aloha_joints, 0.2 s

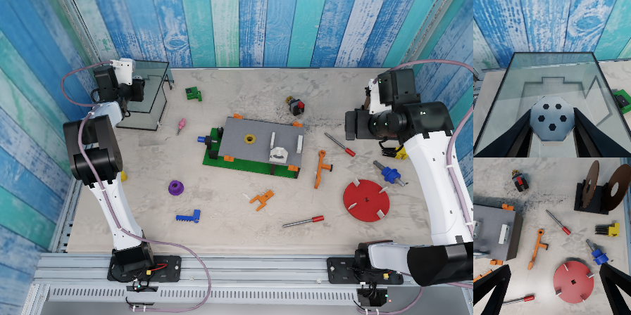R joints 7 73 85 -70 4 6, 298 -277 273, 53 -1 -85, 0 -100 1, 91. L joints 14 122 84 8 20 9, 587 395 123, 88 -13 -47, -12 -99 4, 37. Camera -177 29 949, 49 2 -87, 2 -100 -2
[0.242, 2.123, 1.463, 0.142, 0.340, 0.158, 0.40, 0.131, 1.275, 1.479, -1.219, 0.077, 0.106, 1.00]

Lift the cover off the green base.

[0.253, 2.140, 1.405, 0.328, 0.236, 0.121, 0.00, 0.131, 1.275, 1.479, -1.219, 0.077, 0.106, 1.00]
